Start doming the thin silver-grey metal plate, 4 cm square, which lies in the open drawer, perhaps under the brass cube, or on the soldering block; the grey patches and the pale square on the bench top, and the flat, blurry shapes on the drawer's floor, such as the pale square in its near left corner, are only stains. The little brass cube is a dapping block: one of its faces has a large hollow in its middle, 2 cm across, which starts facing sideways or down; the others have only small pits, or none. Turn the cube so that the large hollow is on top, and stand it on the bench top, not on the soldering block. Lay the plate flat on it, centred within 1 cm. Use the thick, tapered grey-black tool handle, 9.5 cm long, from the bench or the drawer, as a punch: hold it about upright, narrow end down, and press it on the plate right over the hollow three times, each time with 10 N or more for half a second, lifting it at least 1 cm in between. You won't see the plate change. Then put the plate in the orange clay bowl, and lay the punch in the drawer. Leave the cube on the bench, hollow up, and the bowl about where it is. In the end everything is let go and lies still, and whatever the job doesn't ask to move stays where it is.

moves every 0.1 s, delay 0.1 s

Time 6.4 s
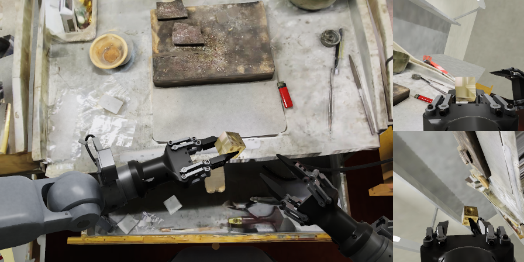C571 R516670290428495569453578457060e625628182 L506671301592510538539473412034e366608253

R495500498498500503500 L507493493e504497509
L501496499
L500496501
L501496500
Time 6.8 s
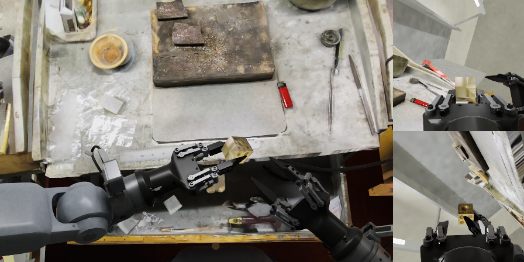C571 R515670289428494569451576456060e624631181 L507670299593508537538472412034e368609256

L501496500
L501496500
L501496500
L501496500
L500496500
L500497500
L500498499
L500498500
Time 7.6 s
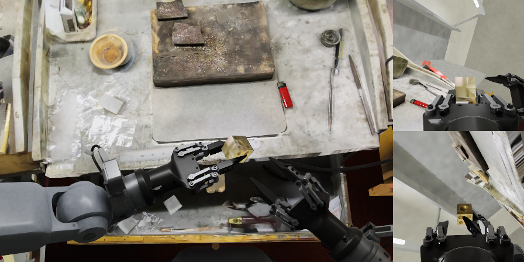C571 R515670289428494569451576456060e624631181 L508670300593508537538472412034e368608256

L500498500
L500498500
L500498500
L500498500
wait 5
R497500502
R494500505
R488499511
R483498516
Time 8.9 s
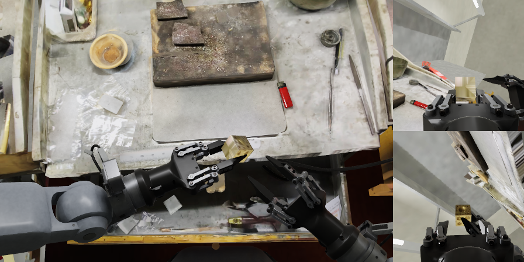C571 R513670290428494569452576456060e622634181 L508669299593507537537473411034e368608256

R480497518
R479498519
R485498515
R490498510e486520496
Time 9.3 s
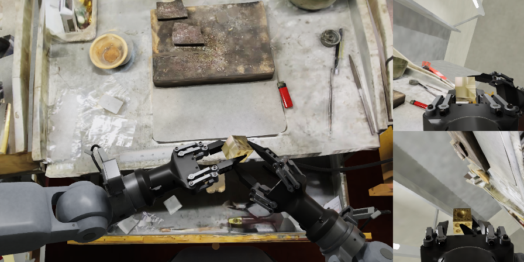C571 R506670297428494569452576456060e617645182 L508669299593507537537473411034e368608256

R495499505500501500460e488512493
R499498504500501500460
R500499502500500500460
R500499500500500500465
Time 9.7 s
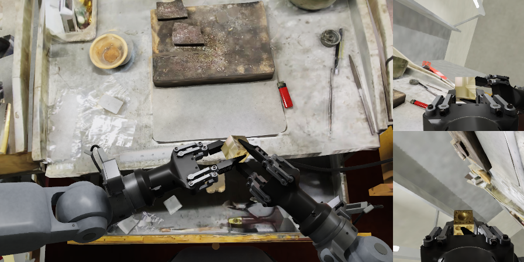C571 R504670300428494569451576456035e614650181 L507669300593507537538472412034e368608256

R500499500500500500465
R500500500500500500465
L501499499500500500525
L501498499500500500525
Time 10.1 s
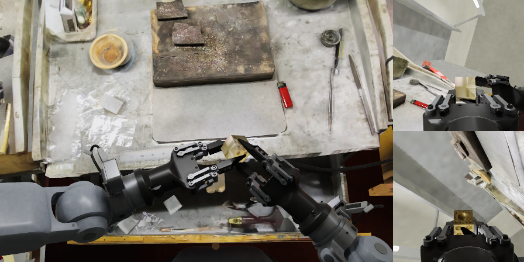C571 R504670300428494569451576456035e614650181 L507669300593507537538472412035e368608256

L501499499500500500522
R500496500 L498503501500499501507
R500496500e495503493 L494503500
R500496500e494503492 L490504498e497494494
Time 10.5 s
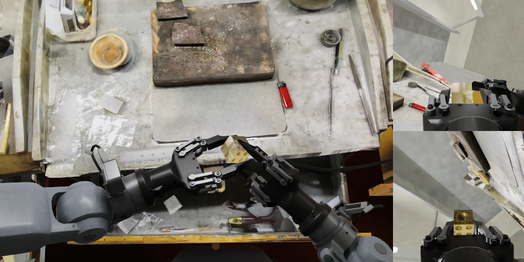C571 R504671300428495569452576456035e614650181 L508667299593506537537473411058e367608255

R500496501503500497490 L481505493e492491483
R500497501506499493490 L474505489
R499498502512498483490 L470512487493498502500
R499499504518498475490 L471519485488497503500
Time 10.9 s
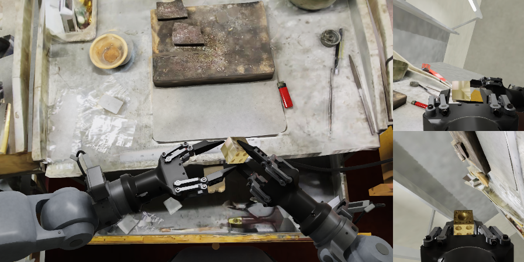C571 R503672300427500568464585462035e614650181 L499668295593508537537471412058e363605247

R499497505523496471490e509493511 L478533482479494503500
R499498505525494467490e511492515 L486543481472491504500
R497500510527492466490 L493552477467488504500
R494501513527491467490 L495557477465486504500
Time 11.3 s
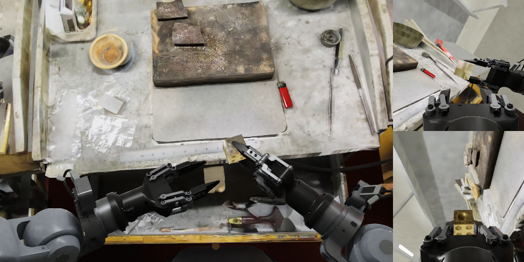C571 R503674301425513564506599488035e618648186 L493680290588524542548449428058e361604240

R492508518527490467490 L494559476470488507500e509504528
R488512521527489467490 L491558479476489510500e512504534
R486519529527489467490e490526539 L485556483483493515500
R483523534527488468490e483531542 L481555484488497518500
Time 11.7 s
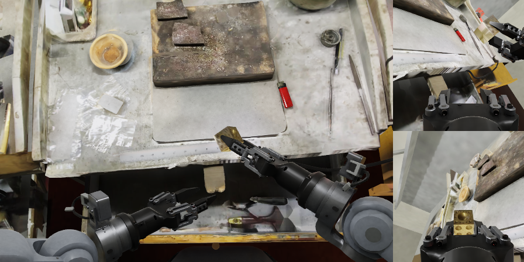C571 R499679309426529560554580528035e619651200 L489703284575550543565435461058e364606249

R481527539526486468490 L476554489494504522500
R480530542526486468490 L471555492498509525500e522496541
R480530542524485470490 L464552500502516528500e526489545
R480532538521484472490 L461552501504522530500
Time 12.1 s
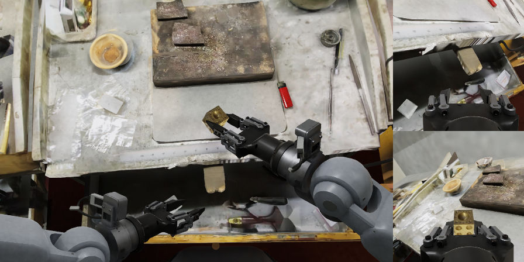C571 R492692323431543558572530563035e613661220 L480723280558573535580456458058e372606262

R487530529515489481490 L458551505504525529500
R493530518508494489490 L459551503502526528500
R497525507503498495490 L464549507501522524500
R499517504e500497508 L471548507500519520500
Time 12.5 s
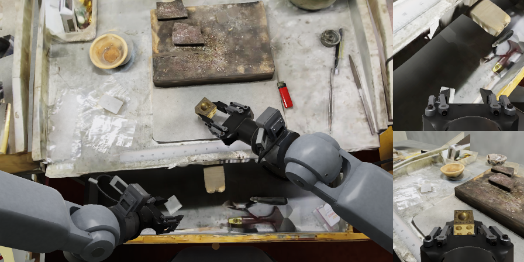C571 R487706333435551557565499576035e608663235 L466745282535591522567492426058e387604280

R499509502e502495506 L481546506499513513500
R501505502 L490544506499507508500
R501500503501500500521 L495533504500502504500
R501499502500500500521 L497523502
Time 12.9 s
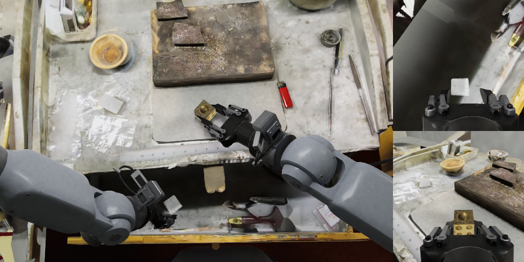C571 R487708333435550557565499576036e608663237 L463760285526595518557499418058e398610288

R501499502500500500519 L495513501
R502500501500500500506 L495506500e506501503
R502500501 L495503499e505499503
R502500502 L494503499
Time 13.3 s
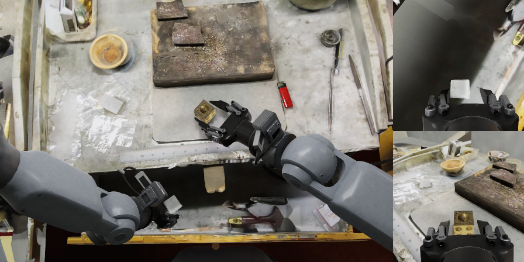C571 R487708333435550557565499576054e608663237 L464762285526595518558499418058e401613289

L494503499
L494503500
L493503500
L493503500
L493503500
L493503500
L493503500
L495502499
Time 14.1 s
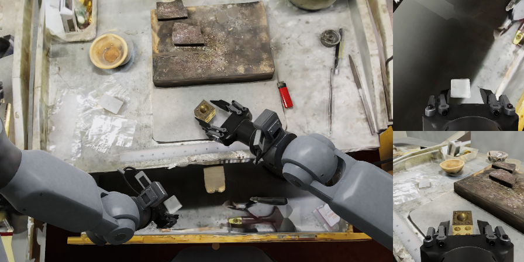C571 R487708333435550557565499576054e609663237 L463763285526595518558500418058e401613289

L497501499
L498501499
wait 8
L501502502500501500491
L502505504500501500491
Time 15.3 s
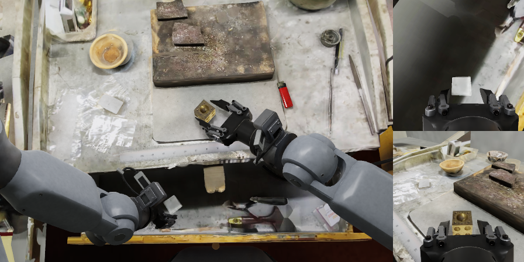C571 R487708334435550557565499576054e609662237 L462763285525595518558500418056e402614289

L504508508501502500494
L506511510501503500500e518504510
L504508507e518502510
L499505502
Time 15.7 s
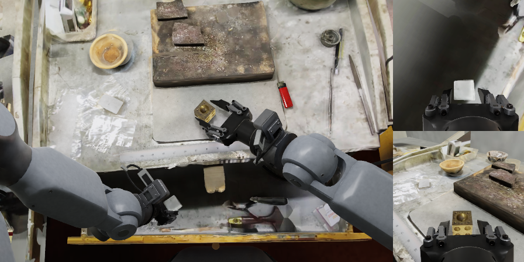C571 R487708334435550557565499576054e609662237 L464767288525595518555501417050e405615291

L497503498
L498503497
L498503496e511499506
L498503496499500501500e513498507
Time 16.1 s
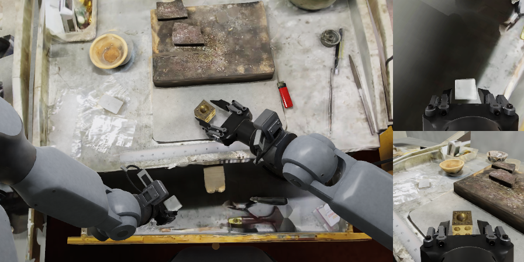C571 R487708334435550557565499576054e609662237 L463768287526595519556501417050e407615292

L497503496
L498503496
L498503496
L498503496
L498503496
L498503496
L498503496
L498503496
L500501498500501501500
L502500500501501500500
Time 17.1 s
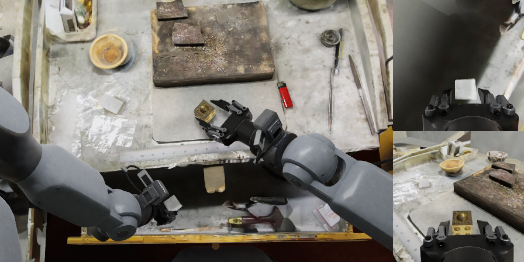C571 R487708334435550557565499576054e609662237 L463768287525595518556501417050e410615293

L502500500501501500495
L501500500500500500495e509498505
L501500500500500500460e511497505
L500500499500501500460
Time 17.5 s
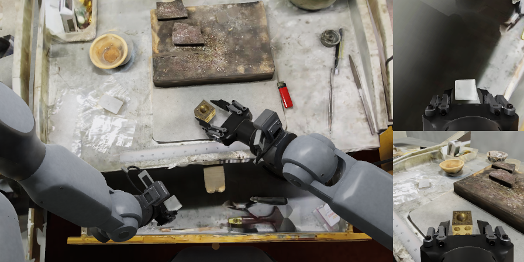C571 R487708334435550557565499576054e609662237 L463768288525595519556502417043e411614294

L500500499500501500462
L500500499500501500462
L500500499500500500462
hold
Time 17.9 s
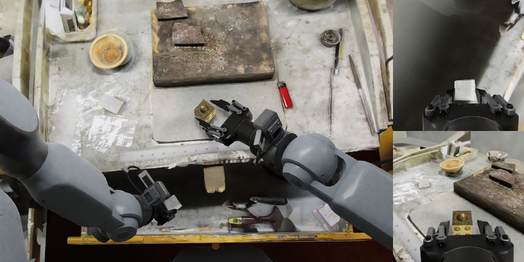C571 R487708334435550557565499576054e609662237 L463768288525595519555502417039e412614294

R502498498 L500498499
R504495496 L500496499
R508489491 L501489499
R512485487500499499500 L502483500499499499490
R520485479501494496493 L506471499497494497490
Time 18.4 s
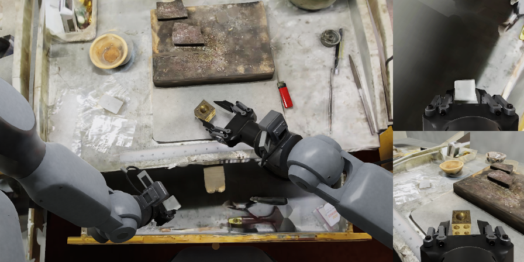C571 R490705331435550557565499576054e612659235 L463765287525595519556502417039e411611294

R525486471502489494493e533460493 L508461498496490495490e484469494
R533493465504482491495e536449492 L516448497495485492490
R536499458505477488500 L518440495493482490490
R541505456505475487500 L521435494492480489490
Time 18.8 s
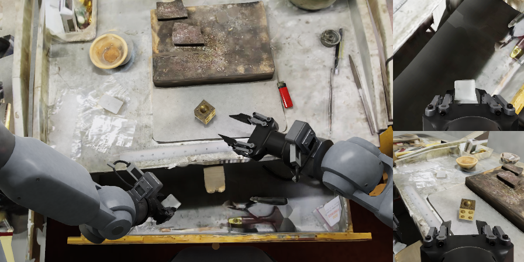C571 R501702319430556545548490587049e624643231 L464750285528595516570492429039e403600290

R540506454505473489500 L520433495492479490490e455464462
R542509456505473490500 L521436499493483491490e460469462
R543511457505474491500 L521439505494485492490
R540517463504480490500 L520445517497490495490
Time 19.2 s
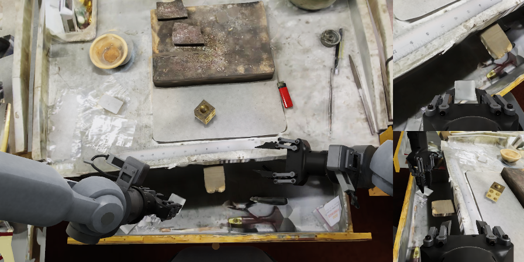C571 R517704299426564521508478597049e632625225 L470725283534593513585475454039e388586279

R536523467502485489500 L518451525500495498490
R529530471500492489500e502493490 L516459537504501501490
R526537476499498487500 L515464544506505503490e512478502
R520544481498505485500 L513470556508510507490e521480511
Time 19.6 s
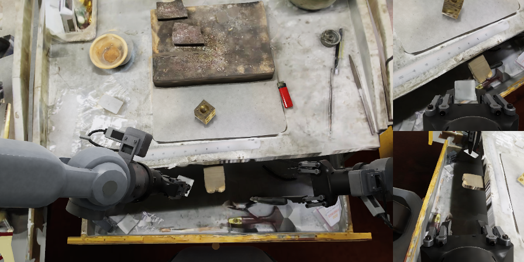C571 R533717285437577509486477596049e634619221 L477707294533593514587475457039e389574275

R516548486499511484500 L513474564510513509490
R508553487499515485500 L513477568510514510490
R504555491499517485500 L512478566509514510490
R497550494499512490500 L510482552508510508490
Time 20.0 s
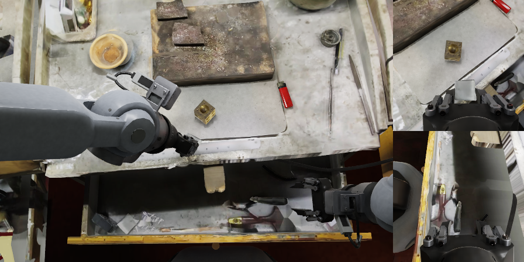C571 R539735284458589519500479598049e633625221 L481699315524595518580491441039e398567280

R494546498500508494500e483547497 L508486537506507505490
R496534501500504496500e486535496 L505493517502504502490
R494522501 L502495508e512488500
R498510503 L502497502e510489499
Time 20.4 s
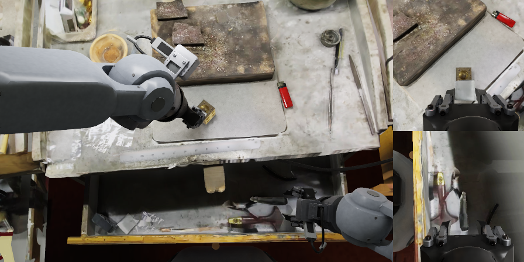C571 R536752284467592522508479597049e627641221 L484696327520596521575499434039e406563283

R500504500 L500498502
hold
L501498501
L501498501
L501498501
L501498501
L501498501
hold
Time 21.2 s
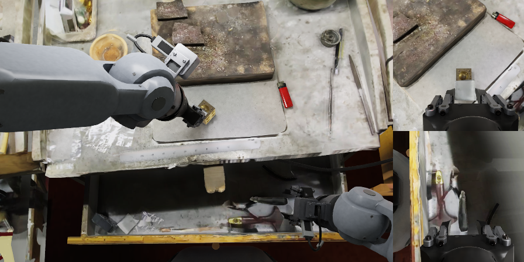C571 R536753284468592522508479598049e626642222 L484695327520595522575500434039e408561283

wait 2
R498503501 L503503502
R497506502 L505505505
R495514503 L509512511500501500490
R493520505 L513516516e522507514
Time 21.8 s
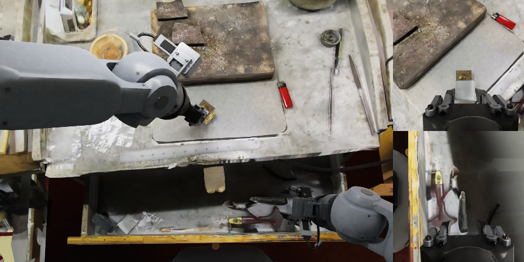C571 R535754284468592522507479598049e625644222 L485696329520595522575500433039e410562284

R492524506 L510516513e521506513
R492525507 L504514509500501501490
R494519505 L501511504
R497513503 L500507501
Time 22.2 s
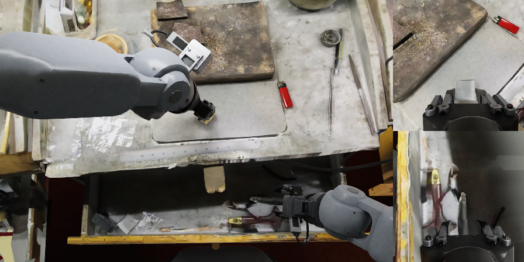C571 R532763286467592522507479598049e621651224 L489702333520595522574500432039e416564288

R499506503501501500460e496507496 L499503500500500500516
R499503502500501500460e497505495 L499502500500500500516
R499501500500501500462 L500501500500500500514
R500500501500500500480
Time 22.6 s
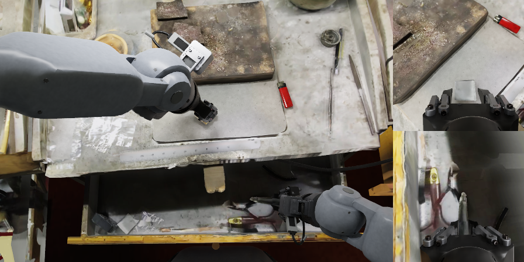C571 R531766287468592522508479597019e619654223 L489702333520595522573500432053e417565288

R500500501500500500481
R500500501500500500481
R501500501
hold
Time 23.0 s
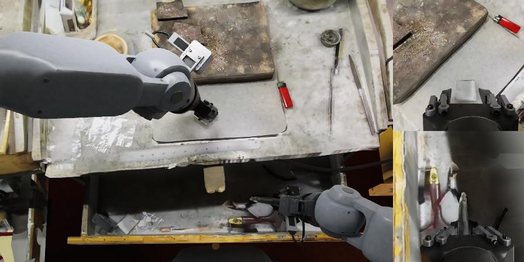C571 R531766287467592522508479598019e619653223 L489703333520595522573500432054e417565288

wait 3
R500497501 L499498500
R500495501 L499496500
R499487500501499501490 L498490499
R498480499502498501490 L498485498
R497468494508492503490 L491481493
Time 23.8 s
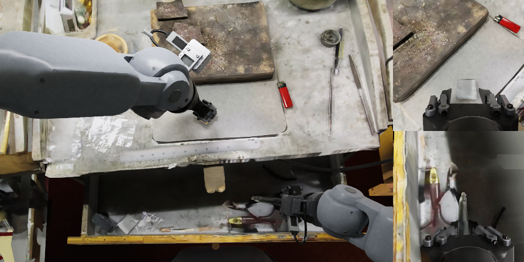C571 R532763287468592523507478597019e621651223 L488701333520595522574500432054e415564287

R496458488513486505490 L485479488501499499500
R496448481520479505490 L471482480
R493442478525474505490 L462485474501500499500e470479468
R488443481525471503490e519449486 L457488470e466481463
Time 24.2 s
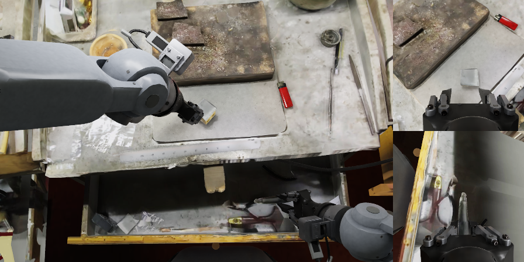C571 R532745284457583536486454588019e629636218 L480693328521595524574500433054e407558279

R485445489526471500490e512458491 L455489469501499499500
R480447504528471499490 L466492475
R477451511528471497490 L478495481
R472454525530470495490 L490497491e498491490
